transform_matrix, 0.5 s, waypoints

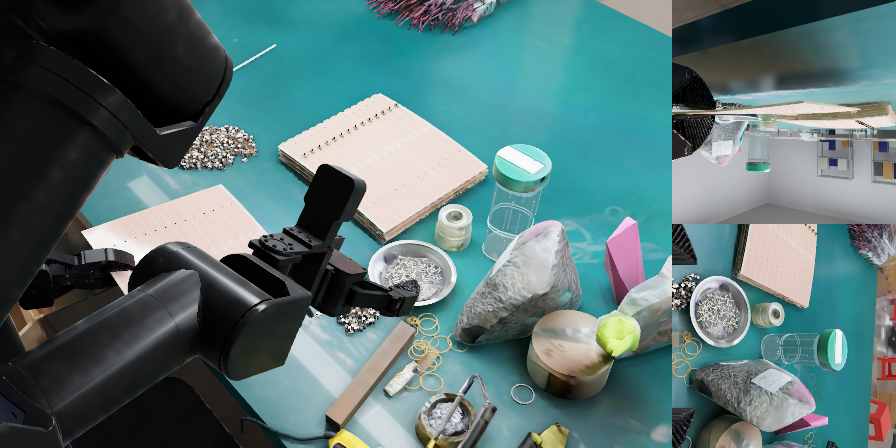R 263 -219 215, 80 14 -58, 17 -98 0, 105. L 72 118 65, 91 -40 -13, 13 -3 99, 3. Camera -206 -689 959, 45 54 -71, 76 -65 0
right matrix: 0.574 0.175 0.800 0.263 0.099 -0.985 0.145 -0.219 0.813 -0.004 -0.582 0.215; gripper: 0.105
left matrix: 0.401 0.127 0.907 0.072 0.916 -0.033 -0.401 0.118 -0.021 0.991 -0.130 0.065; gripper: 0.003

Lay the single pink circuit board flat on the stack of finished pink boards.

left matrix: 0.405 0.077 0.911 0.074 0.914 -0.006 -0.406 0.116 -0.026 0.997 -0.073 0.097; gripper: 0.000
